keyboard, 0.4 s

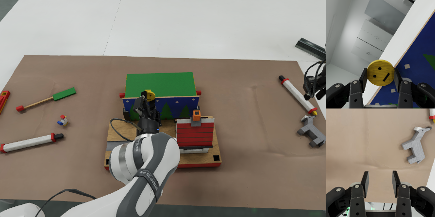R 516 562 445, 0 100 0, 100 0 4, 40. L -54 600 467, -4 1 100, 49 87 1, 51. Camera 827, 0 82 57, 100 0 0

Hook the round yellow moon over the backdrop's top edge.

L> f6 x41
